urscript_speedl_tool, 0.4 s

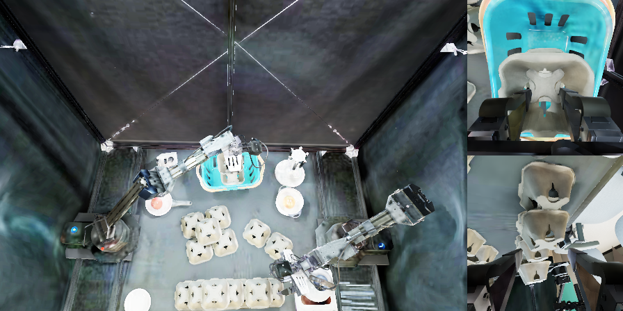R 173 1118 51, -61 72 -34, 29 -19 -94, 60. L 15 1085 499, 6 100 3, -15 -2 99, 35. Camera 1254, 2 90 44, 100 -2 0

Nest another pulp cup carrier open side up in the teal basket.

speedl(in_tool([-0.031, 0.010, 0.032, 0.19, 0.57, 0.11]), a=5) # right
rq_move(0) # right
speedl(in_tool([0.004, -0.001, 0.099, 0.03, 0.09, 0.00]), a=5) # left
rq_move(1) # left
